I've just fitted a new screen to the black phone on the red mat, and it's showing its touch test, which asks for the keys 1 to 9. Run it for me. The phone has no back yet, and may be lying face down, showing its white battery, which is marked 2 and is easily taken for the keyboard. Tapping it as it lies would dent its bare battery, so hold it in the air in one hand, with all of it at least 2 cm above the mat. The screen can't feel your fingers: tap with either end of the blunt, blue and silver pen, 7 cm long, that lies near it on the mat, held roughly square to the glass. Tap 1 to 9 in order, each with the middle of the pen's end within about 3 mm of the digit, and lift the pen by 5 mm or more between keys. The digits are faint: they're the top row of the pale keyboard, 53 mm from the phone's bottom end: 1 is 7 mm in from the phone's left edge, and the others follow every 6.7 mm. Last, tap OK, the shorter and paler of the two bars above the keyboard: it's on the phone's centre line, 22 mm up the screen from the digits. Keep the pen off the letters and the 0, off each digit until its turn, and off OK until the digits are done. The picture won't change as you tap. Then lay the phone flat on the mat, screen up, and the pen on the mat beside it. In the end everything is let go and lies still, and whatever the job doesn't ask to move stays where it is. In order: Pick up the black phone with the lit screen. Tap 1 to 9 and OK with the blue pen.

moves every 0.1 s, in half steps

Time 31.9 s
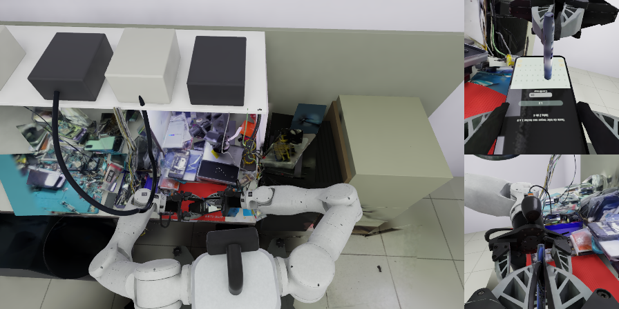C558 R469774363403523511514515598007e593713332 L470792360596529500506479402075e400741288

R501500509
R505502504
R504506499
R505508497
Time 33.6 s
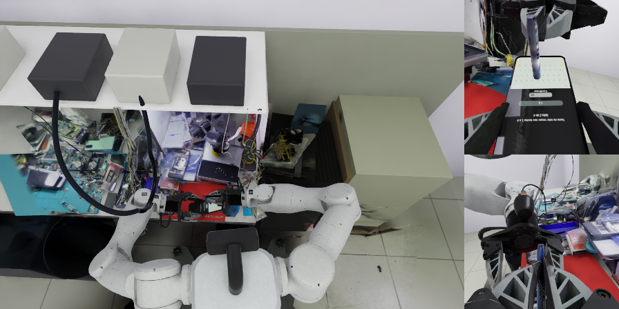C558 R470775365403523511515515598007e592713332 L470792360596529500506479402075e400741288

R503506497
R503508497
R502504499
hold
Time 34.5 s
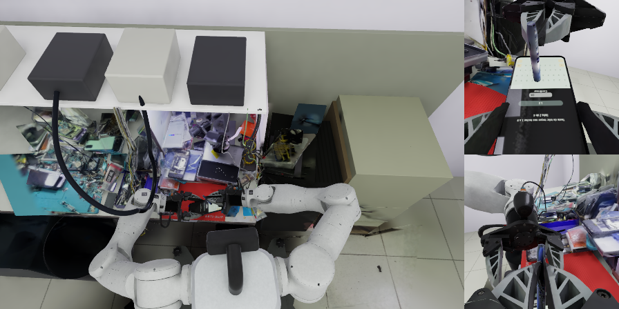C558 R470776366403523511515515598007e592714332 L470792360596529500506479402075e400741288

R487482509
R495494509
R500498508
R503502505
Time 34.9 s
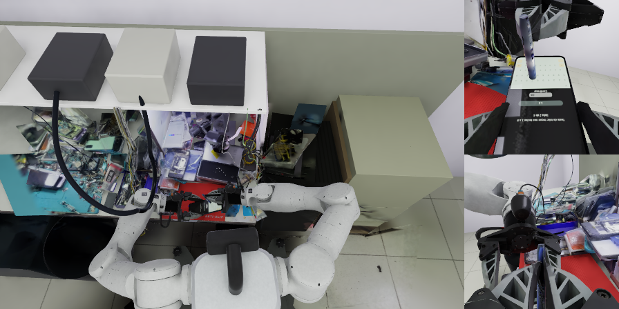C558 R469776367403523511515515598007e592714333 L470792360596529500506479402075e400741288

R504504499
R504506499
R504508499
R502504501
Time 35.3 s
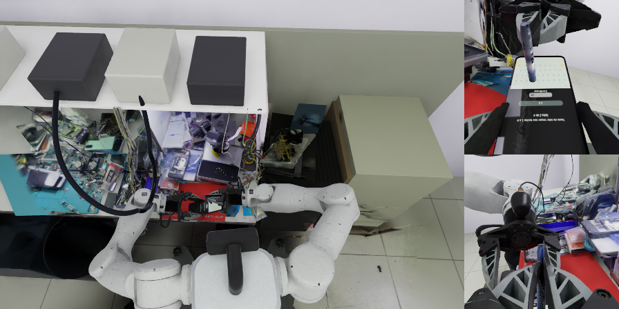C558 R470777367403522511514515598007e592714332 L470792360596529500506479402075e400741288

hold
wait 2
R495492503
R490482505
R487482509
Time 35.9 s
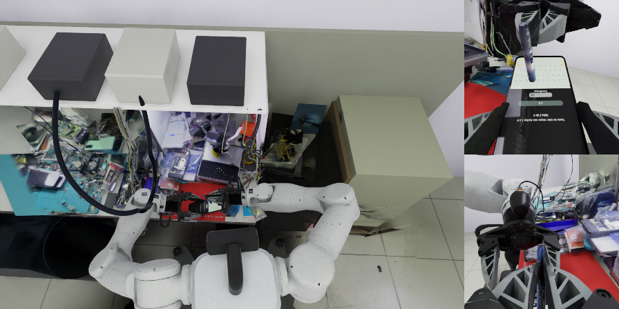C558 R470776367403523511514515598007e592714333 L470792360596529500506479402075e400741288

R486482510
R493492510
R501498509
R505500506
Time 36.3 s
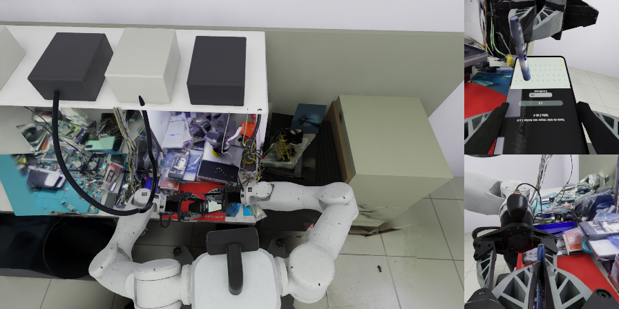C558 R469776368403523511514515598007e591714333 L470792360596529500506479402075e400741288

R504502499
R504504499
R504506499
hold
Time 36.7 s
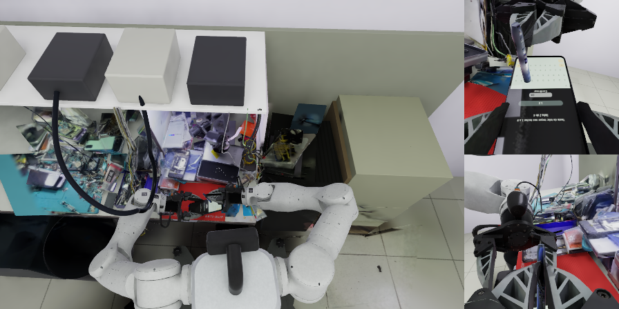C558 R470777368403522511514515598007e591714333 L470792360596529500506479402075e400741288

hold
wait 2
R495492503
R490482505
R489482509
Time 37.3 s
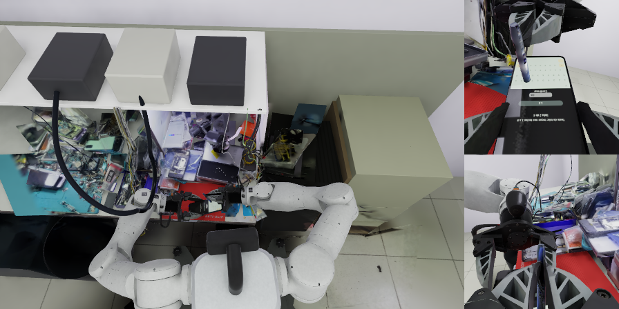C558 R469777369403523511515515598007e591714333 L470792360596529500506479402075e400741288

R486482510
R493490510
R500496508
R503500505
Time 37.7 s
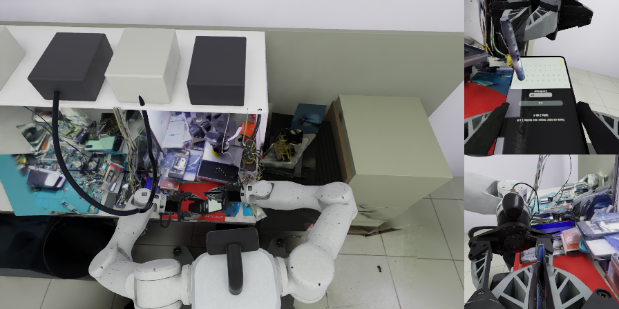C558 R469777370403523511515515598007e590714334 L470792360596529500506479402075e400741288

R504502501
R502504499
R502506499
hold
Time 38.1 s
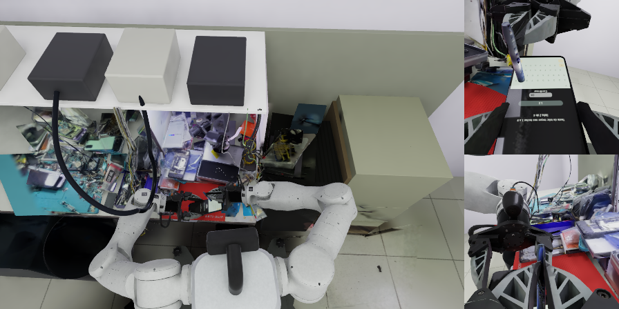C558 R470777370403522511514515598007e590715333 L470792360596529500506479402075e400741288

hold
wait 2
R496490501
R489480501
R480480492
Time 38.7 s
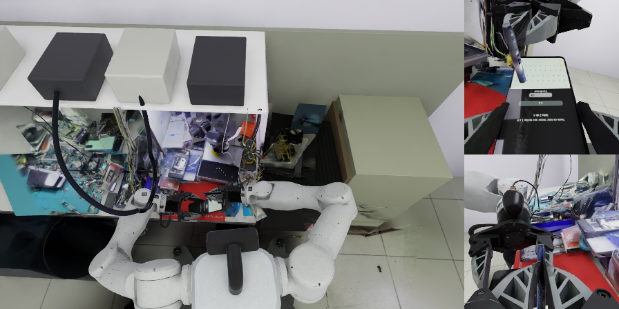C558 R469777370403524511515515598007e590714334 L470792360596529500506479402075e400741288

R471480485
R468486474
R469490470
R482496476
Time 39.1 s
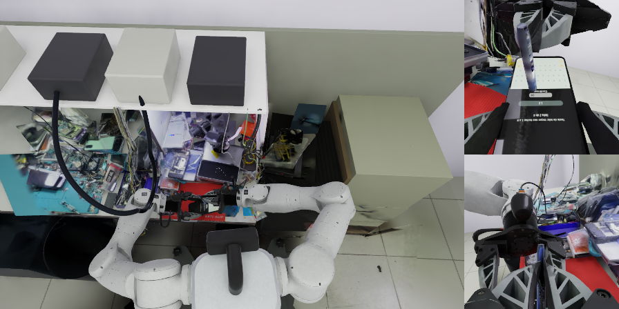C558 R465776365403523511515515598007e589715334 L470792360596529500506479402075e400741288

R493498483e504514493
R500500492e507512492
R503498497
R502500499
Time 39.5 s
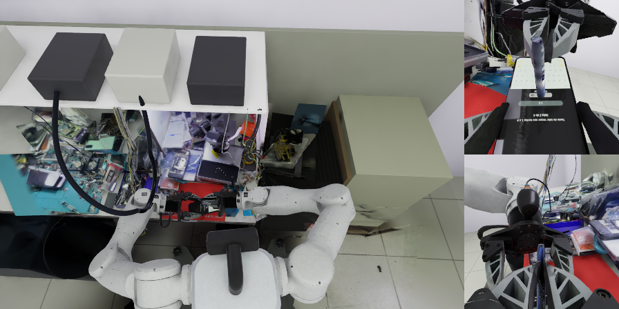C558 R465778364403523511514515598007e589717333 L470792360596529500506479402075e400741288

R504504499
hold
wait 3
R499496502
R499492504
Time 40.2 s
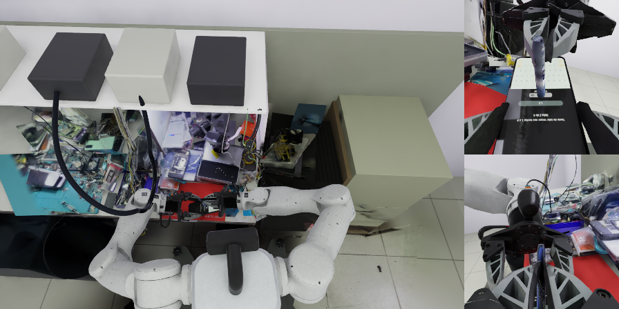C558 R465778363403522511514515598007e589716333 L470792360596529500506479402075e400740288

R496488505501500490494 L498502501501500502490
R493484508501500482494 L495506503505498506490
R497488510503498470494 L489514507507498511490
R500496508504498459494 L486522506508498515490e485482500
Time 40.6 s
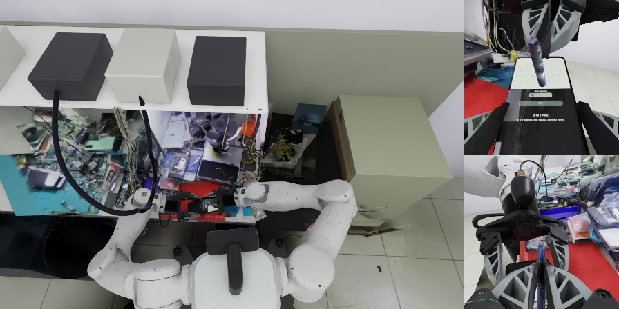C558 R466780365410541511517512598007e589711335 L468794361594534503509483402075e399739288

R497498510505496457494 L481526507511496518490e482478497
R493498504505496457494e475466520 L477528508514498521490
R495504509506496458494e468474522 L477532506513498521490
R491502510504496459494 L482530505511498518490
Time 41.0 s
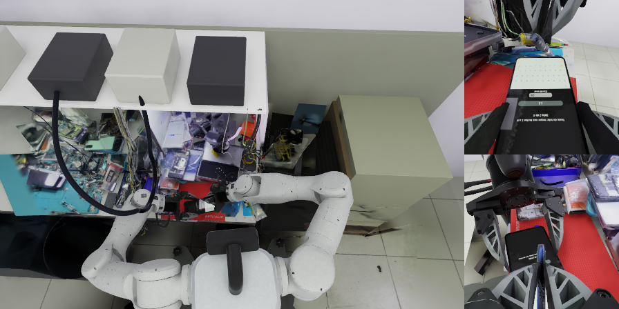C558 R468784366429569510518504598007e583704339 L464799364588546509513494401075e396736287

R490508520504496459494 L487528502508498515490
R487510528506496458494 L490526499505498512490
R484522539506498458494 L492524498504500507490
R477528547504498459494e396492527 L495522496503500505490
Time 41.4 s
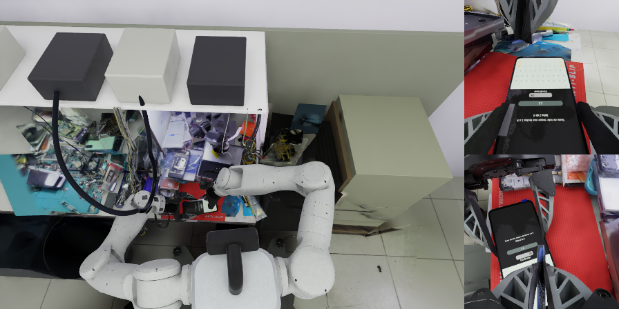C558 R468790372455589510516497599007e567699346 L462803365585552512515499401075e395736286

R474542557503498461494e383502519 L497518497
R467546561504498466494 L499514496499500502490
R473550548503498476494 L501512498
R479546535502500486494 L501510498
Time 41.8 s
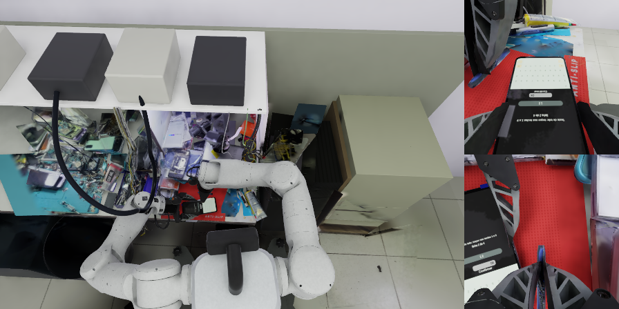C558 R464801382475596512514492599007e546700348 L461805365584552513516499401075e396736286

R486538519502500494494 L501506496
R484528505 L501504496
R485518502e474502496 L501504496
R486512498e476496497 L501504496
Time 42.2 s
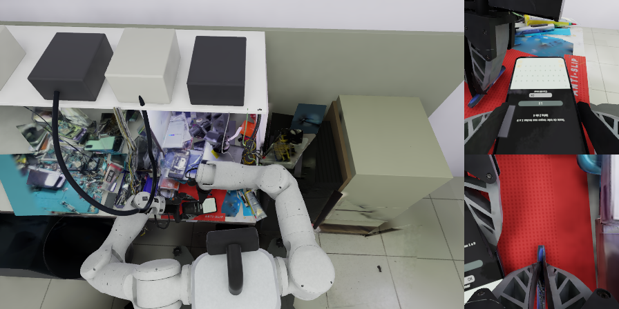C558 R462807384477597512514491599007e540703347 L461805365584553513516499401075e396736286

R491504501 L501504498
R491500501
R488496498
R489496495
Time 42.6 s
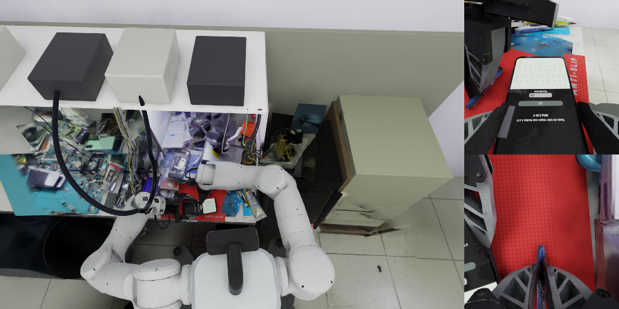C558 R462808385478597512514491599007e538703346 L461805365584553513515499401075e396736286

R489494497
R489494497
R490496497
R494496498
R496498499
